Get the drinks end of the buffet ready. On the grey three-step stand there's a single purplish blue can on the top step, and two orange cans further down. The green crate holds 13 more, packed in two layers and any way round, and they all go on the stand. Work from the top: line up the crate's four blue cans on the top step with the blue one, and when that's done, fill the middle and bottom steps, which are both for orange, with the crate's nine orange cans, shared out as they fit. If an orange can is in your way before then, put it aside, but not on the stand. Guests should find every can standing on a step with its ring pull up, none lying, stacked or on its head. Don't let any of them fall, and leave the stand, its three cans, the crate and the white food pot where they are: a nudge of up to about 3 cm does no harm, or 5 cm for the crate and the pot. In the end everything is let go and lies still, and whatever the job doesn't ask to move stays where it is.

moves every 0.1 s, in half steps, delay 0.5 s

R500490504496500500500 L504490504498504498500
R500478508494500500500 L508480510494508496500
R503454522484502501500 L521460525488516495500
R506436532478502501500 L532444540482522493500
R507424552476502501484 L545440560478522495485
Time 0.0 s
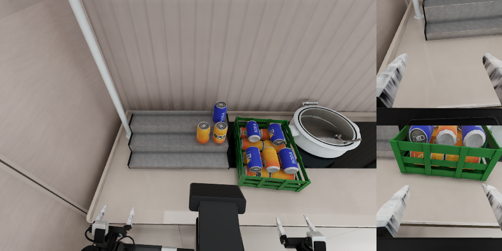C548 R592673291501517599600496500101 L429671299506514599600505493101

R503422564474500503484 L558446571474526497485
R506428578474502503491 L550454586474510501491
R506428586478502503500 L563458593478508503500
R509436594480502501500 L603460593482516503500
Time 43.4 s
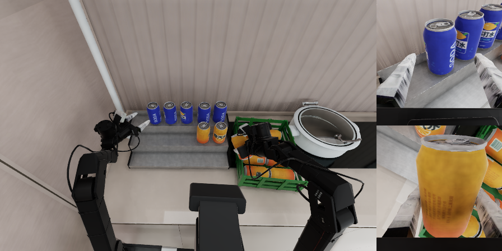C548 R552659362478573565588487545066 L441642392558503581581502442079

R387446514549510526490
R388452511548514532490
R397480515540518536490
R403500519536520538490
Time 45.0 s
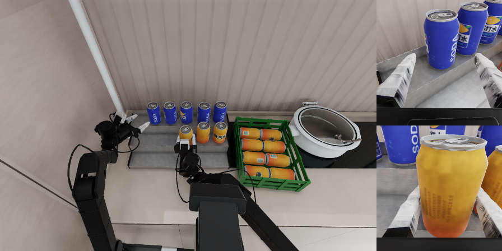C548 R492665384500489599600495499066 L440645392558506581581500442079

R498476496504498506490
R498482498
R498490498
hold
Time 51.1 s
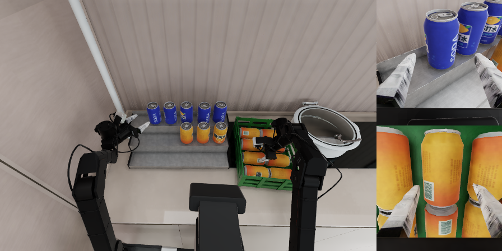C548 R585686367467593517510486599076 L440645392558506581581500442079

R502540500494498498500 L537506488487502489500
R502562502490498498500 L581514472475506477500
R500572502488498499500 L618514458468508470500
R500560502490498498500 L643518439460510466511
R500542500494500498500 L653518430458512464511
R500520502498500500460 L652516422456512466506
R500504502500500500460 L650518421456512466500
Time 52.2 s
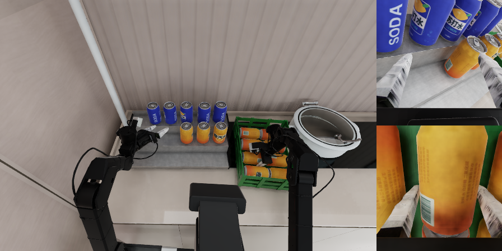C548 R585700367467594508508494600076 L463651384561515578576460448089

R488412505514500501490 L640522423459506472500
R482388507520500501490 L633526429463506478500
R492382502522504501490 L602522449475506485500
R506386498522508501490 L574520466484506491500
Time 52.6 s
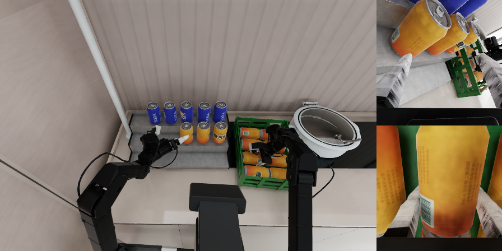C548 R585701367468594508508495600066 L491656370568524570558425468090

R519376485524516503490 L539514482492502496500
R529362479526522505490 L518510491
R511364473527526513490 L506504496
R487382479525526517490 L504500498
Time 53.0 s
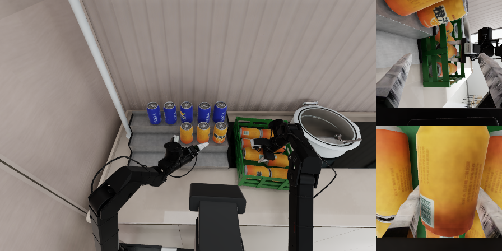C548 R584688367469594513508489599066 L514659358573528562542410490090

R445426489515520525490
R412460500508514532490
R378500506496504536490
R364522505488500537490
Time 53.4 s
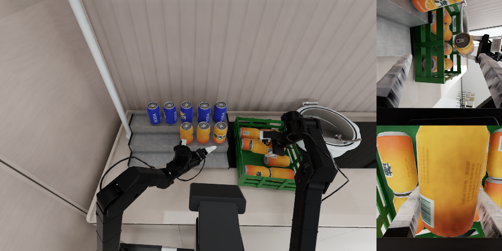C548 R588667364469591528520478595066 L520661355574529560540408494090

R358536499484496533490
R361544493483494529490
R375546484481492525490
R387544477481492523490
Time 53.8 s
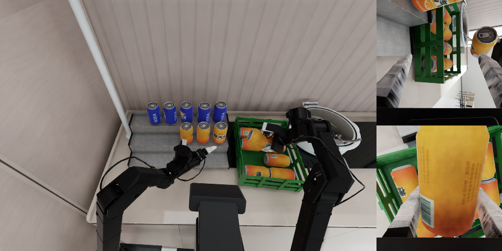C548 R580655362462583540538475589066 L521661355575529560540408494090

R417528482487494517490
R441516485492494510490
R470498493500498506490
R486488501504498506490
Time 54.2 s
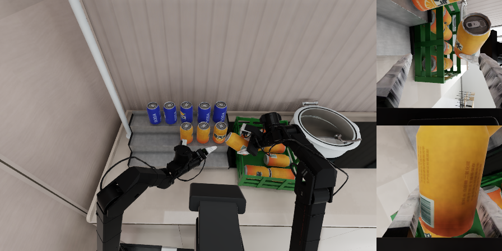C548 R554663363444577530543496590066 L521661355575529560540408495090

R494484502504500504490
R494482502504500504490
R494482502506500504490
R494482502506500504490
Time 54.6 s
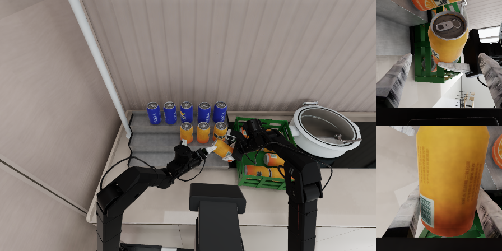C548 R538672359436575518540512591066 L521661355575529560540408495090

R496484502
R496490500
R498494500
R498496500
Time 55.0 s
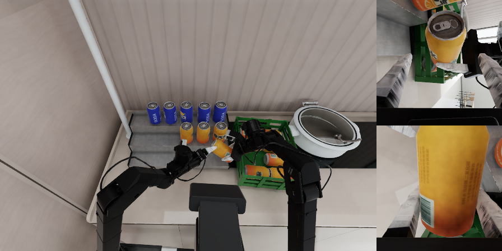C548 R537673358436575518540513591066 L521661355575529560540408495090

hold
hold
hold
hold
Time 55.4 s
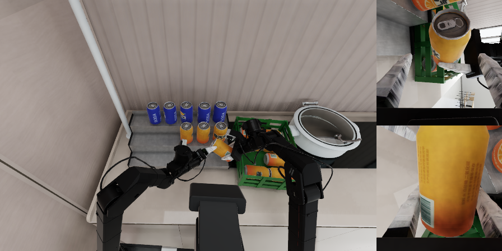C548 R537671359435574519540511591066 L521661355575529560540408495090

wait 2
L510502506
L521504513498502500500
L541504524496504498500
L554506535496506498500
L556516537
L552526536
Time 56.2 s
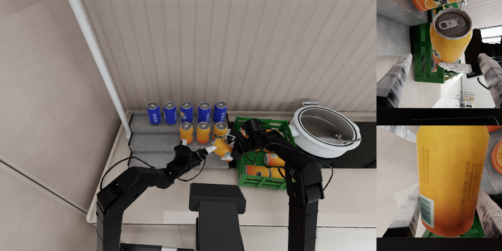C548 R536670359435573520540511591066 L521661355575529560540408495090

L539530526
L529526517
L514518509498500500460
L506510504498500500460
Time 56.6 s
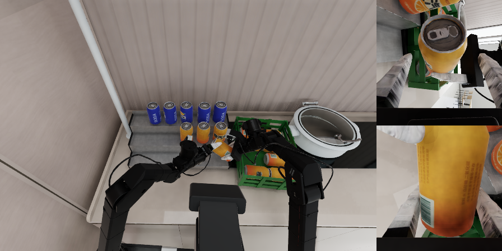C548 R536670359435573520540511591066 L528660360576528559538408495090

L502504500500500500460
L500500500500500500460
L500502500500500500460
L500502500500500500460
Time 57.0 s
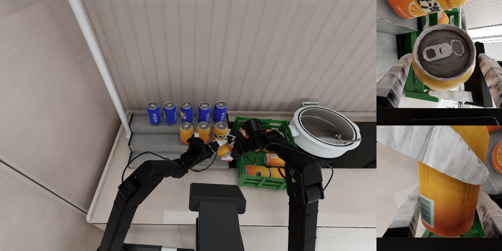C548 R536670359435573520540511591066 L535663365577529558538408495083

hold
hold
R500506502498498500520 L500486500
R500514502498498500521 L498470498502500498490
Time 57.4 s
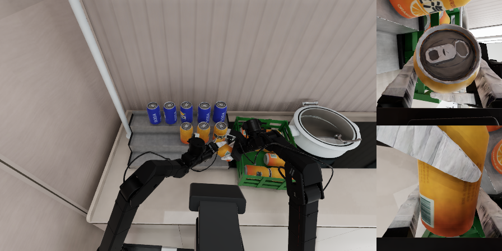C548 R536670359435573520540511591066 L535664365577529557538408496066

R512506497496500498518 L496458498506500496490
R528504493494502496500 L498436500510500490490
R548488490496502492500 L478436505516500497490
R566476491499502488500 L460444510520500509490
R592498502507500472489 L415452514530500531490
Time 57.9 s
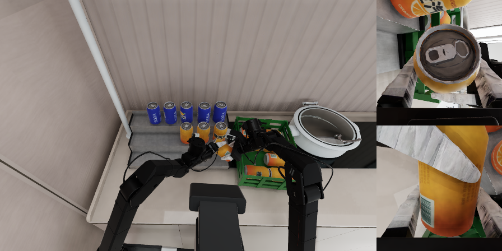C548 R536670359434572520539511591075 L535665365576532557540408497066

R613528513512500455489 L377452518536500544490
R631550518509498443493 L349442517539502552490
R637556517505496440500 L341430516543506554490
R639556515497496440500 L341418516545510552490
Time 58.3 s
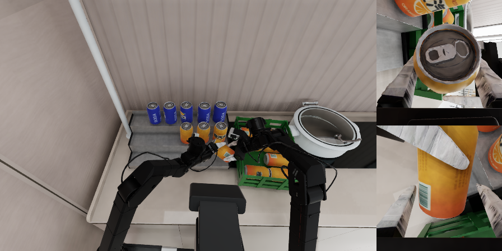C548 R540666358434573519538510592085 L533664364575534557544410495066

R641558511493494440500 L343414518547514552490
R641558509487492443500 L360412539548516548490
R640556505481492443500 L373414558548516542490
R630554502477494449500 L406440585543512528490
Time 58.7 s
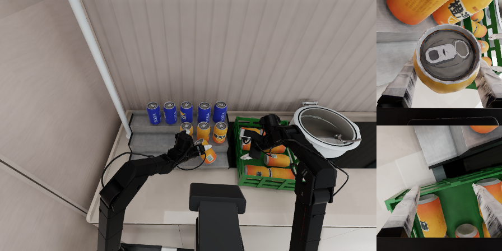C548 R561668360457586527533487593075 L512665365563550560574437475066

R618554498476496457500 L431472597535506516490
R584548496481498471500 L462508582520502507490
R554542493483500483500 L481530559508500502490
R526530491488500491500 L494518532
